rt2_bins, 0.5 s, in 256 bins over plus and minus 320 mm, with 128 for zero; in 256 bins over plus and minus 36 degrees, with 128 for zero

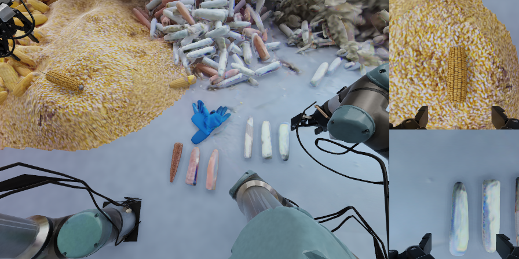R 328 -439 164, 1 0 -100, 17 98 0, 88. L 575 579 321, 2 7 -100, -94 34 1, 88. Camera 93 0 753, 38 -2 -93, -1 -100 1

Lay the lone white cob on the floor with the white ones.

1 128 128 128 128 128 128 0 128 128 128 128 128 128 1
